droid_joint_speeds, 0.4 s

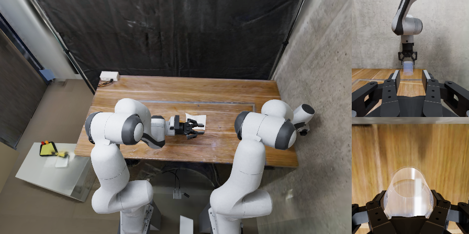R joints 1 33 -42 -118 33 137 -15, 442 -624 80, -2 2 -100, -100 2 2, 66. L joints 14 21 -29 -139 -99 104 115, 418 -106 209, 1 -100 1, -100 -1 0, 37. Camera -157 7 1246, 53 3 -85, 5 -100 -1

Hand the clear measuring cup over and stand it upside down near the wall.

[0.02, 0.01, -0.02, 0.01, 0.00, -0.01, 0.00, 0.69, 0.00, 0.00, 0.00, 0.00, 0.00, 0.00, 0.00, 0.57]
